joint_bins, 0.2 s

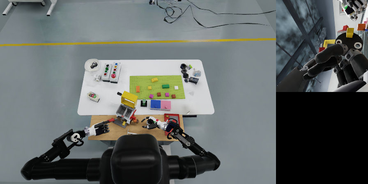R joints 6 -35 52 116 -47 5 -28, 279 -57 146, -3 100 9, 90 7 -44, 40, tips -72 108 181, -80 176 201, -69 120 145, -87 120 134, -108 124 126. L joints -1 76 -50 -118 -26 -6 19, 287 175 204, 48 -78 40, 22 -33 -92, 15, tips -1 145 169, 5 186 182, 17 143 132, 32 153 122, 53 161 116. Camera 17 -17 1193, 45 -1 -89, -1 -100 0

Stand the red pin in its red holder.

128 128 128 128 128 128 128 126 128 128 128 128 128 128 128 128 128 128 128 128 128 128 128 122 122 126 137 169 113 120 12 128 128 128 128 128 128 128 128 128 128 128 128 128 128 128
